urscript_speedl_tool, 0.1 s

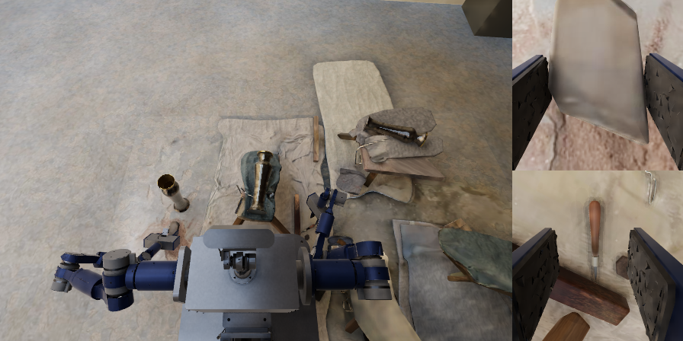R 302 1396 491, 0 100 -6, 49 -5 -87, 37. L -486 1432 434, 6 79 61, 99 0 -10, 50. Camera 1502, -1 87 50, 100 1 0

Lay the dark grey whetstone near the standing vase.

speedl(in_tool([0.000, 0.000, 0.000, 0.00, 0.00, 0.00]), a=5) # right
rq_move(149) # right
speedl(in_tool([-0.029, -0.002, 0.031, 0.06, 0.01, -0.07]), a=5) # left
rq_move(225) # left
